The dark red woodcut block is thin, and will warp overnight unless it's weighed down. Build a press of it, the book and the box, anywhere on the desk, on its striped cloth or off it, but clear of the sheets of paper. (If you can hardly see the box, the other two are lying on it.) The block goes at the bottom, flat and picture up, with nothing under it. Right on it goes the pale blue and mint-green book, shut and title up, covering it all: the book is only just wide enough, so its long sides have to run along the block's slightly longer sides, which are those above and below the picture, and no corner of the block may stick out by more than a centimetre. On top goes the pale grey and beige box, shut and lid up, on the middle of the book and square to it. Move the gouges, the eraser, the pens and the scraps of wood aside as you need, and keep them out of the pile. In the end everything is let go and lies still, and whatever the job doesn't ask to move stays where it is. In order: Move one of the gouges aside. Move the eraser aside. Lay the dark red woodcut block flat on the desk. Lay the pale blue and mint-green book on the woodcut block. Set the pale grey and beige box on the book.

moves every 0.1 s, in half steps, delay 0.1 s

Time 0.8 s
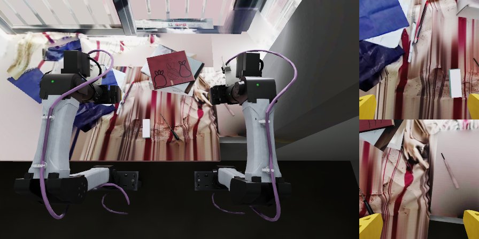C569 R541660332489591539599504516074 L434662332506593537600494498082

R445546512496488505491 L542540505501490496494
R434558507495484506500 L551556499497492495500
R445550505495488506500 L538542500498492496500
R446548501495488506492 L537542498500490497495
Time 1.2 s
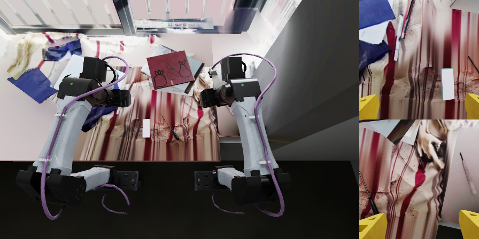C569 R533666332486592536597506524066 L441669332508594534600492499077

R441548497495486506492 L539548495498490499495
R432558490494482508500 L547562489494492498500
R443550491494486508500 L535548492497492498500
R444548487494488508494 L531550489496490499500
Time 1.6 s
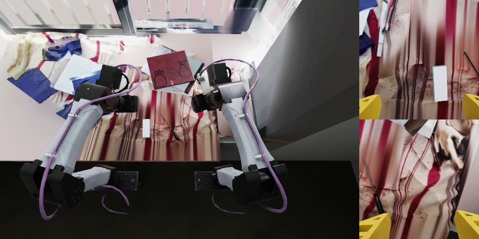C569 R524676330481594530594508533058 L449679329509595530600491500072

R441548484495486506494 L535556484494490501500
R434558474492484507500 L541570476492492501500
R448548479492488507500 L530558481494492501500
R451548475492488507500 L526558480493490502500
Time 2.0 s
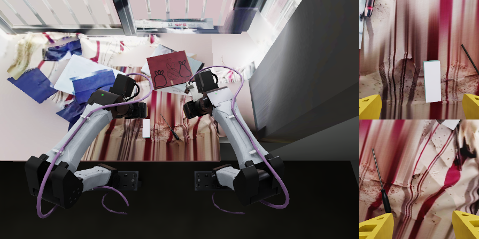C569 R517683327479594525591510540053 L455687326509596526600491500072

R449550471493486505500 L527560475495490503500
R442560460492482504500 L531570466492492504500
R455546467492488504500 L522558472492492504500
R457546467492488504495 L515550481496492502500
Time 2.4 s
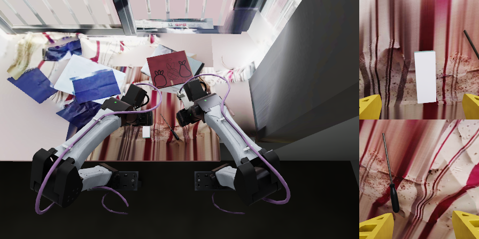C569 R509691322477595520587511548053 L460697320508597522600492501072

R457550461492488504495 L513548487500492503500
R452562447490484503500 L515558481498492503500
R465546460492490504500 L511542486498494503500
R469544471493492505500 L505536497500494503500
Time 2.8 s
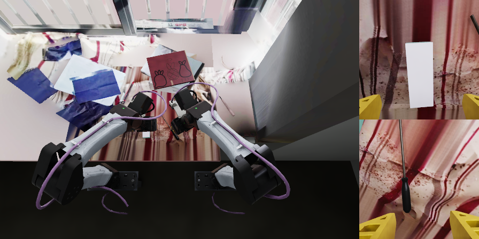C569 R504699315476596514583512555048 L463705317507598520600492503072

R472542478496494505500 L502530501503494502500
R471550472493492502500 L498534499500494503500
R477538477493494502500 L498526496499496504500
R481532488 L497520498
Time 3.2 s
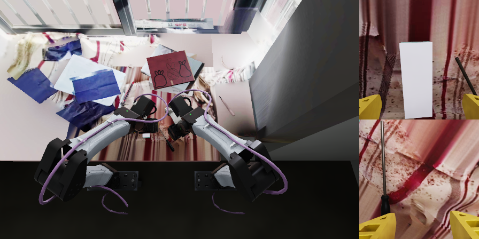C569 R500705311476596511580513558048 L464709317507598520600492504072

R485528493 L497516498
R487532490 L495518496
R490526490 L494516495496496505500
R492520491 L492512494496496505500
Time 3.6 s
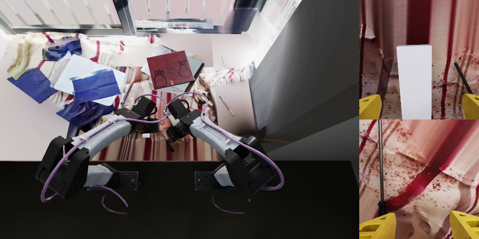C569 R499709311475596511580514559048 L464711318507597521600491504072

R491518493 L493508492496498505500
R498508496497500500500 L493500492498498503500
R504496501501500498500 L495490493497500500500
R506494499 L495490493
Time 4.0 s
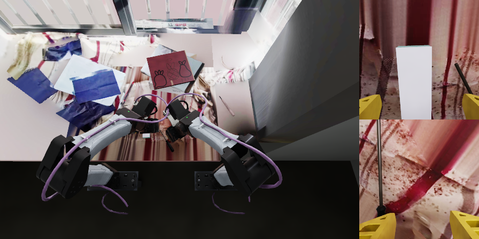C569 R498711311475596512580514559048 L464711318507597521600492504072

R506494499 L496492492
R504494498 L498492493
R504494498 L496492492
R502494497 L496492492
R502494497 L499492492
R502494497 L497492490
R504494498 L496492492
R504494498 L496492492
R502494497 L496492492
R502494497 L496492492
R502494497 L496492492
R502494497 L499492492
R506488479 L501480488497500498500
R508484461497500500500 L504468485495502493500
R497478449510502510500 L506464502502502491495
R483482444519504518500 L511464519509502489495
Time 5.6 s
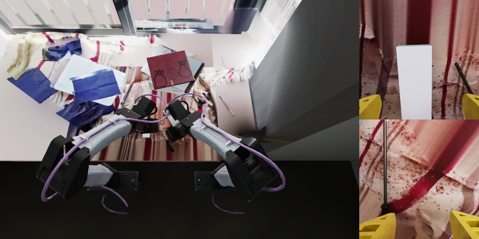C569 R497708310472595514579514560048 L464710318508597521600491504071

R474496442524508524500 L501496506501502496500
R465504457528512529500 L487528487490502503500
R469524481521514522495 L490536487489502501495
R474540500513514513495 L490544484489502501495
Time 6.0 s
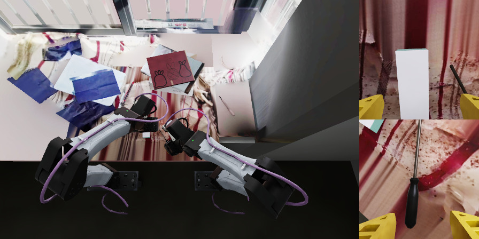C569 R495710297464591521576516563047 L464710319509597522599490504067

R478538518510514510492 L494542488492502501492
R481536521508510506493 L499536494496502499492
R485522519508508506492 L500530497497502498492
R485514516508506506494 L500522497497502498495
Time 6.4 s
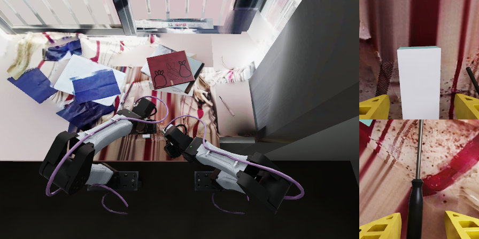C569 R493716297462589525578516560036 L463716318507598520600492504056

R494514508505504504500 L499514494
R500512503 L499512494
R504514501 L499512494
R506514499 L499512494
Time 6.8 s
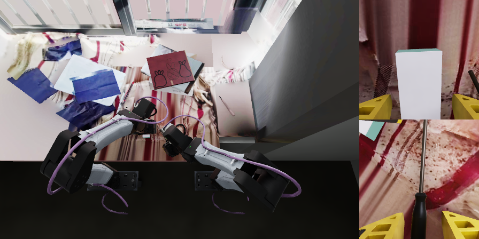C569 R491716299460587527578517560032 L463716318507598520600492504053

R507514498 L498512493
R507514498500502497495 L499512492494500498495
R507514498498502496495 L499512492494500498495
R507514498498502496492 L499512492494500498492
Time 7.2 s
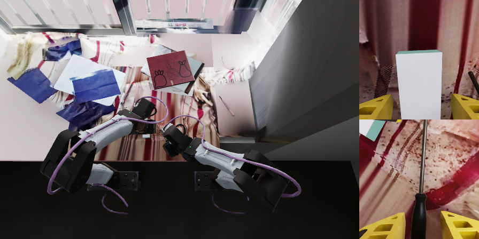C569 R491716299459587528578517560029 L463716318508598520600491504049

R507512498498502496492 L500512490494502498492
R507512498498502496492 L500512490494502498492
R507512498500502497492 L499512489493502499492
R507512498500502497492 L500512487493502499492
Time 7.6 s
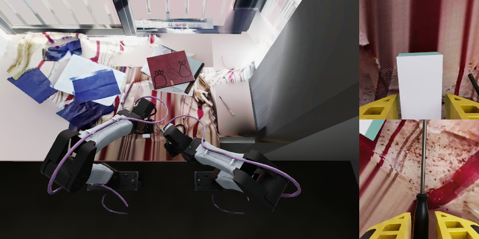C569 R491716299460587528578517560017 L463716319508597521600491504038

R507512498500502497493 L500512487493500499492
R507512498500502497494 L500512487493500499492
R507512498500502497495 L500512487493500499495
R505512497500502497495 L500512487493500499495
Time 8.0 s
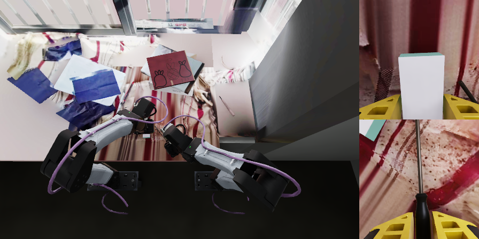C569 R491716299460587528578517560014 L463717319508597521600491504034

R503490500500502497506 L502486491494500498506
R500468503500502500500 L503462492498500496500
R506448502497498500500 L499442492
R512428504498494503500 L497422495
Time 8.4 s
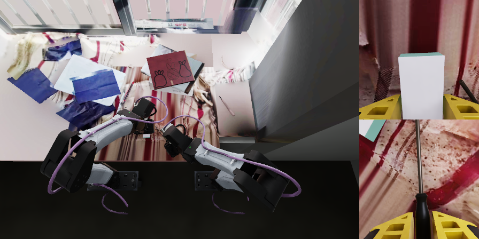C569 R491716299460588528578517560014 L463716318508598520600491503034

R525416520499496507500 L484412498
R543420529499498507500 L471414498
R544440519 L469434491
R551466509494500501500 L465458480496504502500
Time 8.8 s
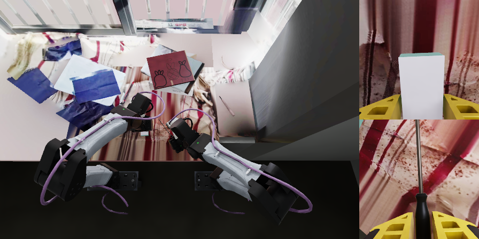C569 R497707303461587530581517556014 L461708319510597521599489505034

R558482507493504499500 L460474474495506503500
R570490514493510499500 L454482471495506503500
R546490506496504502500 L464482474496506502500
R547490509496504505500 L464486474497506500500
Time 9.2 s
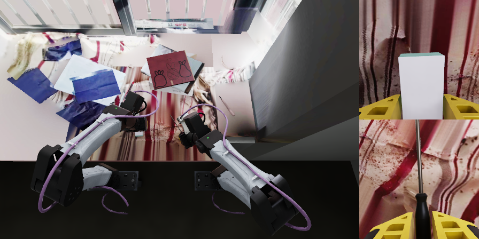C569 R509706307465589531586517548014 L456706317508598519599490505034

R553490513498508506500 L463484479498508499500
R567488525498516506500 L459484481500506500500
R563486529501514506500 L461482482500508500500
R558484536502512507500 L464484482500508500500
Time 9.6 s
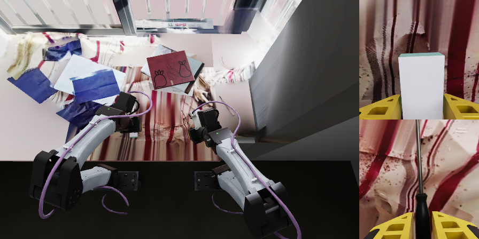C569 R519706311469589534591517538014 L450706316509598518599491505034

R557480544505512507500 L462486480500508500500
R533480536505504507500 L474486482500508500500
R529474548512500507500 L478490493504508498500
R531472565517498508500 L479496504510508497500
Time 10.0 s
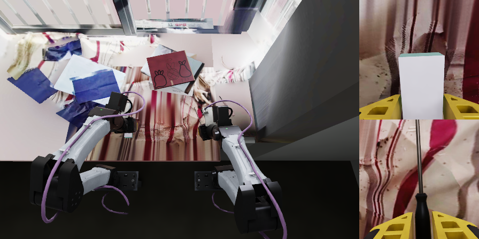C569 R530708315474590535595518527014 L445706316508598517600491503034

R539472576519500508500 L479498511514506495500
R536478571521496506500 L480508510511506496500
R528482562521492506500 L487510510510506497500
R522484553521490506500 L488514506506504499500
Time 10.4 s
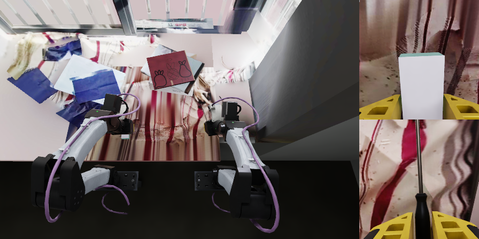C569 R538711321475590537596518522014 L440710315509598518599490502034

R516482548518490506500 L492514504503504500500
R513478545519490505500 L491512505
R508478542516490505500 L492506504
R505476539516492505500 L495502503
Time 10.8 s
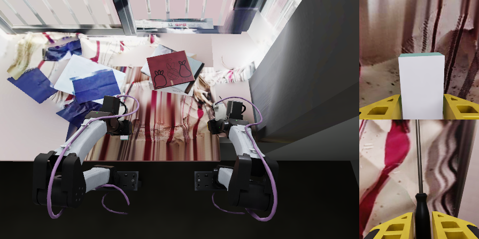C569 R541713323474589537596518523014 L439713315509598517600490502034

R501476531513494505500 L496494505
R497476523512496504500 L498490506504502501500
R496478515509496505500 L498486506
R496482512506498505500 L497484508506500502500
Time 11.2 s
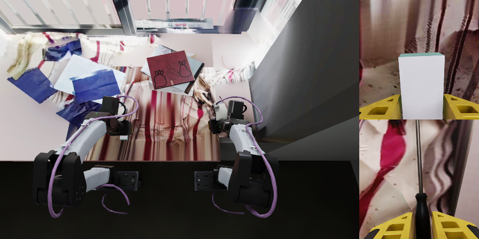C569 R542714324474589538595518524014 L438714316509598518600490501034

R496482512506498505500 L497486508
R496482512506498505500 L497486508
R496482512506498505500 L497486508
R496482512506498505500 L497484508
R496482512506498505500 L497486508
R497482510505498504500 L497486508
R500482510 L497486508
R501486508 L497486508
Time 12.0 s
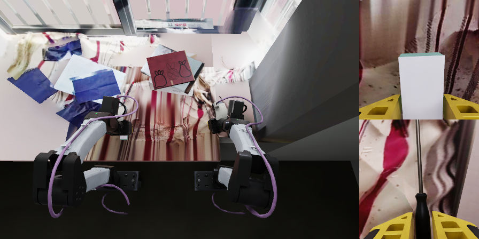C569 R541713324472588539595519525014 L438714316509598518600490501034

R499488504 L497486508
R500490503 L497486508
R500490503 L498486506
R500490503 L498488506
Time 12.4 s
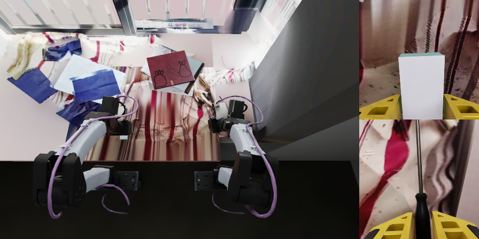C569 R541712325472588539595519525014 L438713316509598519600490501034

R500490503 L498492503
R500490503 L499494502
R500492503 L499494502
R500494500 L499494502
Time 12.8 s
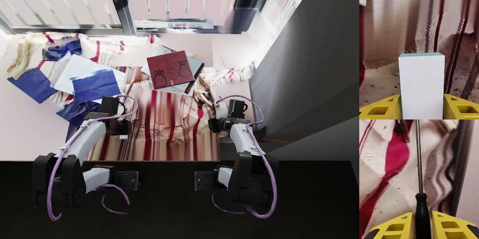C569 R541712325472587540595519525014 L438712316509598520600490501034

L499494502
L499494502
L499496502
hold
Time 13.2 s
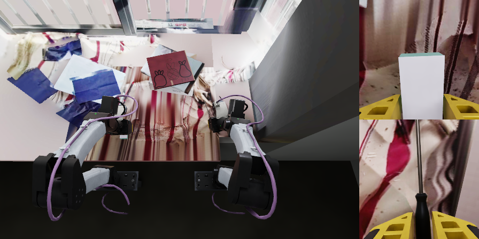C569 R541711325472587540595519526014 L438712317509597521600490501034

hold
hold
R498512499500500500490 L494510495496496505490
R498522496 L489518494495494506490
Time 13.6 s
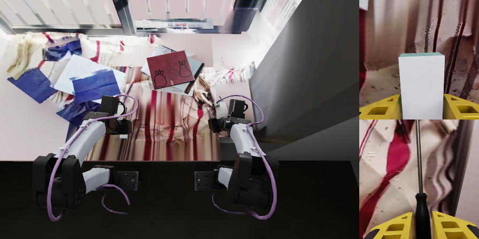C569 R541711325472587540595519526013 L438712317509597521600490501034

R498530496 L492526494493494505490
R499540494 L493536492495494503490
R497542490497500500514 L496536492493496502514
R499540489494500501513 L497534490494496501508
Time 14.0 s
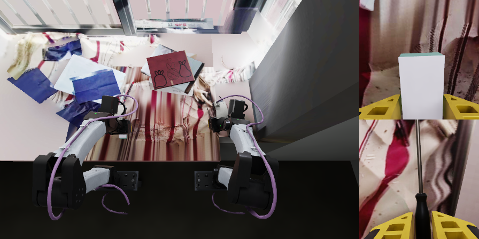C569 R542712326472587541595518526014 L437713317507598521600493501035

R502502494498498499523 L499496492497496500523
R508470496501498498514 L499462492497496500516
R503442500504492501509 L501442498503492502509
R497422508510488503500 L505430509508490503500
